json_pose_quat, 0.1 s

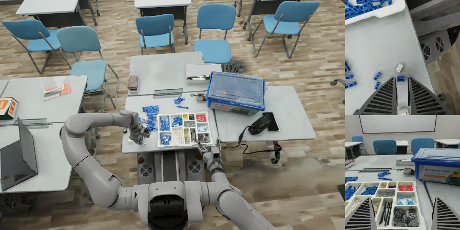R 362 -249 158, 93 2 -37, 2 -100 -3, 119. L 437 196 27, -1 0 -100, -95 32 1, 22. Camera -129 -33 1271, 53 -1 -85, -5 -100 -3
{"right": {"position": [0.362, -0.249, 0.158], "rotation": [0.015, -0.827, 0.000, -0.562], "gripper": 0.119}, "left": {"position": [0.437, 0.196, 0.027], "rotation": [0.005, 0.585, -0.811, -0.003], "gripper": 0.022}}

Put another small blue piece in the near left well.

{"left": {"position": [0.438, 0.196, 0.020], "rotation": [0.004, 0.584, -0.812, -0.003], "gripper": 0.024}}
